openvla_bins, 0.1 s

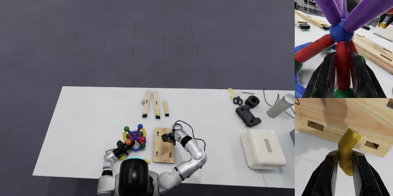R 152 266 1107, -4 56 83, -24 -81 53, 16. L -95 287 1159, 82 -49 31, 55 47 -69, 17. Camera 1184, 0 -54 -84

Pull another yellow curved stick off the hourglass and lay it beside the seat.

137 129 135 130 130 127 0 128 128 128 128 128 128 0
